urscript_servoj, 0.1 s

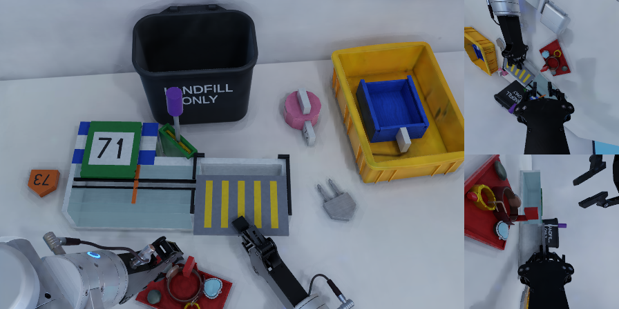R joints 46 44 -99 -97 -22 30 -39, 480 -45 71, 85 53 0, 0 0 100, 6. L joints -96 47 100 -120 7 17 -55, 406 57 137, 37 -32 -87, -47 74 -48, 27. Camera 203 -19 744, 51 -2 -86, -4 -100 0
servoj([0.8098, 0.7738, -1.7240, -1.6889, -0.3768, 0.5247, -0.6774]) # right
rq_move(233) # right
servoj([-1.6691, 0.8234, 1.7518, -2.0900, 0.1237, 0.2910, -0.9675]) # left
rq_move(157) # left

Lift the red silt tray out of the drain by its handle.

servoj([0.8099, 0.7733, -1.7241, -1.6912, -0.3752, 0.5293, -0.6758]) # right
rq_move(255) # right
servoj([-1.6313, 0.8352, 1.7200, -2.0969, 0.0449, 0.4200, -0.9457]) # left
rq_move(154) # left
